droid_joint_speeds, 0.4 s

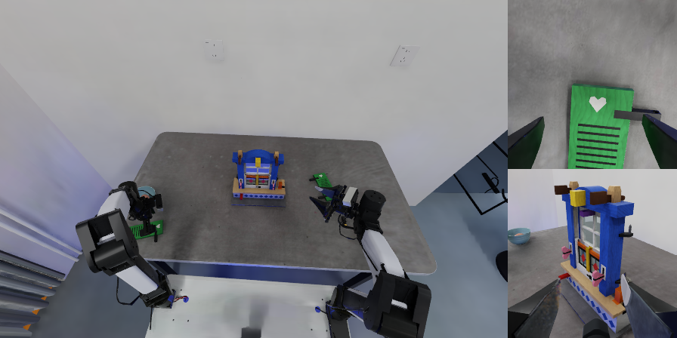R joints -13 70 37 18 -70 -15, 326 -214 243, 54 83 -13, 84 -55 -3, 49. L joints 29 93 60 -50 8 97, 266 430 59, 12 -7 -99, -92 -39 -8, 81. Camera -105 -5 890, 64 3 -77, 5 -100 1

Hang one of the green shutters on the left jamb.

[0.00, 0.00, 0.00, 0.00, 0.00, 0.00, 0.44, 0.06, 0.10, 0.09, -0.08, -0.13, 0.17, 0.07]
